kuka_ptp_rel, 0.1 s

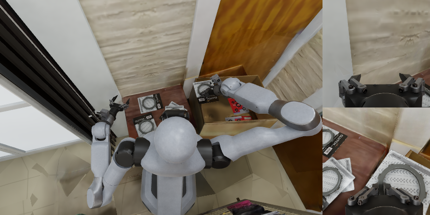R joints -78 -43 37 120 109 -27 -15, 449 -208 155, 40 33 -86, 68 -73 3, 12. L joints 100 -62 -72 -135 -42 35 21, 415 324 155, 92 -27 -29, -27 -96 3, 90. Camera -176 34 1165, 45 2 -89, 2 -100 -2

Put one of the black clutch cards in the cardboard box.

R: PTP_REL {A1 1.16, A2 -0.91, A3 -2.92, A4 -0.36, A5 0.39, A6 1.41, A7 -0.35}
R: GRIP(0.0)
